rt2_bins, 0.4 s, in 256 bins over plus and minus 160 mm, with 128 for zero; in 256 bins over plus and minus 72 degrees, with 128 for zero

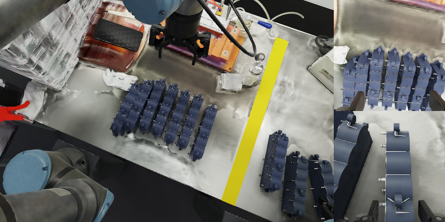R 238 -502 55, 38 19 -91, 44 -90 0, 57. L 417 87 217, -21 -3 -98, 17 -99 0, 87. Camera 153 11 756, 21 8 -97, 38 -93 0

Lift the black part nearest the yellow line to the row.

0 128 128 129 128 128 128 207 128 128 128 128 128 128 76
